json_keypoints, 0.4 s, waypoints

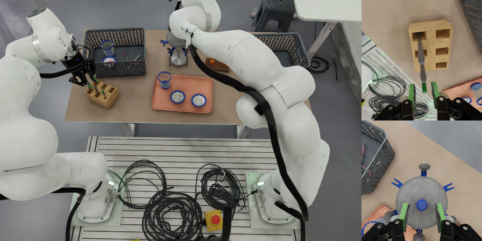R 666 35 224, 36 24 -90, 55 -83 0, 42. L 392 412 164, -13 -25 -96, 89 -45 0, 27. Camera -226 25 1047, 45 0 -89, 1 -100 1
{"right": {"points": [622.0, 5.5, 331.9, 648.5, 60.2, 224.0, 682.7, 8.9, 224.0]}, "left": {"points": [406.7, 442.0, 278.8, 412.5, 401.5, 163.6, 370.8, 422.6, 163.6]}}

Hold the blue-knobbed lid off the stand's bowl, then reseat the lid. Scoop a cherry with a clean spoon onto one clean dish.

{"right": {"points": [621.1, 8.6, 317.4, 650.7, 61.7, 209.5, 681.8, 8.5, 209.4]}, "left": {"points": [406.6, 442.0, 267.1, 412.3, 401.6, 151.9, 370.9, 422.5, 151.9]}}
